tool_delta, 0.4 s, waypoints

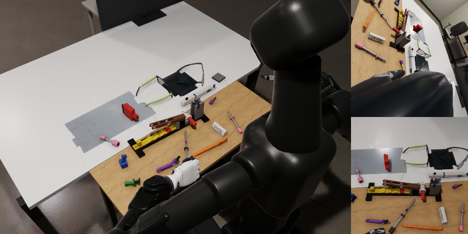R 335 856 1022, -88 48 -6, -41 -67 61, 16, tips -31 89 169, -32 130 175, -33 99 117, -52 101 114, -69 103 109. L 43 1025 696, -2 51 86, 100 -1 2, 38, tips -7 83 174, -7 140 185, 6 98 122, 25 101 123, 44 103 122. Camera 1054, 0 74 68, 100 0 0

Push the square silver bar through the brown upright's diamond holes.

R500500500500500500506t500501500i500499500m500500500 L495504531499501500497t500500500
